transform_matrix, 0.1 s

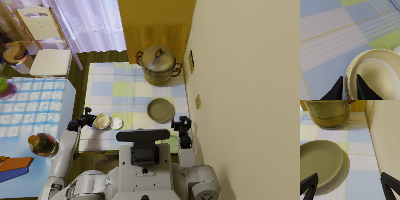R 435 -240 160, 92 0 -38, 0 -100 0, 89. L 513 391 88, 60 -41 -69, -50 -86 9, 19. Camera -21 -21 1377, 45 -1 -89, -5 -100 -1
right matrix: 0.384 -0.004 0.923 0.435 -0.003 -1.000 -0.003 -0.240 0.923 -0.002 -0.384 0.160; gripper: 0.089
left matrix: 0.628 -0.497 0.598 0.513 -0.289 -0.863 -0.413 0.391 0.722 0.087 -0.686 0.088; gripper: 0.019

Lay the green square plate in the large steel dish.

left matrix: 0.609 -0.531 0.589 0.495 -0.325 -0.845 -0.425 0.402 0.723 0.067 -0.687 0.105; gripper: 0.020
